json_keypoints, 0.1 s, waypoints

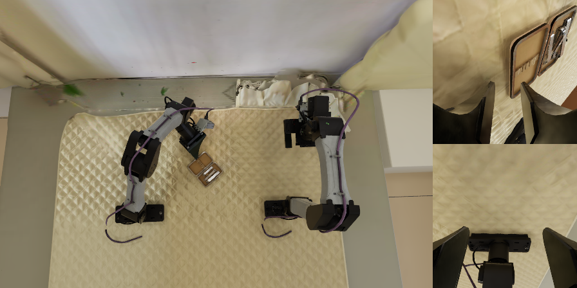R 243 -326 175, 15 1 -99, 2 -100 0, 86. L 243 78 22, -50 -46 -73, -56 -47 68, 30. Camera 70 -11 1111, 19 -1 -98, -3 -100 0
{"right": {"points": [225.4, -326.8, 294.1, 242.2, -273.0, 175.6, 243.9, -378.9, 175.1]}, "left": {"points": [304.0, 132.9, 109.6, 229.5, 66.2, 38.7, 257.5, 89.6, 4.8]}}

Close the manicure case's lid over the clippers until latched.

{"right": {"points": [222.0, -328.6, 304.8, 241.3, -275.0, 186.4, 241.3, -382.0, 186.3]}, "left": {"points": [300.6, 133.0, 103.5, 223.8, 67.3, 34.1, 251.2, 90.8, -0.5]}}
